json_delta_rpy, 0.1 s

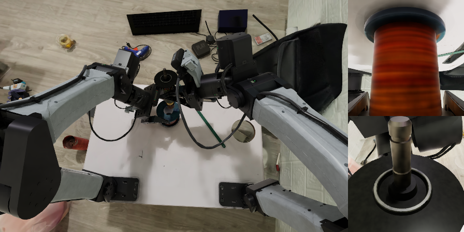R 270 36 441, 2 91 -41, 96 -14 -26, 29. L 248 43 332, -13 -76 -64, 99 -16 -2, 73. Camera 84 4 871, 26 3 -96, 5 -100 -2

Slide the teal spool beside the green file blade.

{"right": {"position": {"x": 0.1, "y": 0.0, "z": -1.6}, "rotation": {"roll": 0.1, "pitch": -0.1, "yaw": 0.1}, "grip": 0.00}, "left": {"position": {"x": 0.2, "y": -0.1, "z": -1.7}, "rotation": {"roll": -0.2, "pitch": 0.0, "yaw": 0.0}, "grip": 0.32}}
